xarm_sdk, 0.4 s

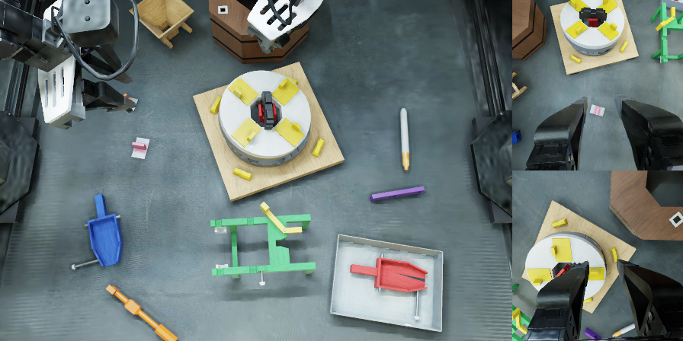R 161 -31 154, 9 28 -96, 78 -62 -10, 33. L 45 169 204, 9 -57 -81, -99 -15 0, 32. Camera -247 -8 722, 33 1 -94, 0 -100 0
right.set_servo_cartesian([161.4, -31.0, 153.7, -173.8, -15.9, 49.7])
right.set_gripper_position(443)
left.set_servo_cartesian([44.9, 169.4, 203.9, 179.9, -35.4, -81.2])
left.set_gripper_position(429)

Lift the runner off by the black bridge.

right.set_servo_cartesian([112.2, -29.2, 157.9, -170.9, -15.9, 31.4])
right.set_gripper_position(430)
left.set_servo_cartesian([45.9, 168.6, 201.2, 179.7, -34.9, -80.9])
left.set_gripper_position(431)
